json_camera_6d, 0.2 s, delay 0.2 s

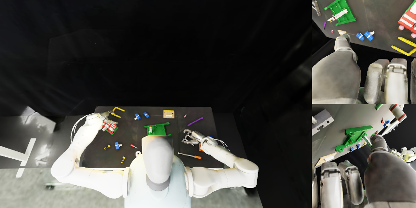R 251 284 1314, -76 31 57, -9 82 -56, 76, tips -48 -52 206, -44 -139 205, -18 -76 102, 2 -78 94, 20 -85 82. L -343 128 1248, 43 51 75, -45 -59 67, 95, tips -62 48 197, -66 161 195, -20 77 100, 0 79 94, 18 86 83. Camera 1366, 1 -54 -84
{"right": {"position": [0.251, 0.284, 1.314], "rotation": [0.643, 0.479, 0.598, -0.091, 0.823, -0.561], "gripper": 0.076, "thumb": [-0.048, -0.052, 0.206], "index": [-0.044, -0.139, 0.205], "middle": [-0.018, -0.076, 0.102], "ring": [0.002, -0.078, 0.094], "little": [0.020, -0.085, 0.082]}, "left": {"position": [-0.343, 0.128, 1.248], "rotation": [-0.779, 0.627, 0.028, -0.454, -0.593, 0.665], "gripper": 0.095, "thumb": [-0.062, 0.048, 0.197], "index": [-0.066, 0.161, 0.195], "middle": [-0.020, 0.077, 0.100], "ring": [0.000, 0.079, 0.094], "little": [0.018, 0.086, 0.083]}}

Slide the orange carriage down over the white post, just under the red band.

{"right": {"position": [0.342, 0.329, 1.329], "rotation": [0.755, 0.458, 0.469, -0.157, 0.821, -0.548], "gripper": 0.078, "thumb": [-0.047, -0.052, 0.206], "index": [-0.044, -0.139, 0.205], "middle": [-0.018, -0.076, 0.102], "ring": [0.002, -0.078, 0.094], "little": [0.020, -0.085, 0.082]}, "left": {"position": [-0.343, 0.128, 1.248], "rotation": [-0.779, 0.626, 0.027, -0.454, -0.593, 0.665], "gripper": 0.095, "thumb": [-0.062, 0.048, 0.197], "index": [-0.066, 0.161, 0.195], "middle": [-0.021, 0.077, 0.100], "ring": [0.000, 0.079, 0.094], "little": [0.018, 0.086, 0.083]}}
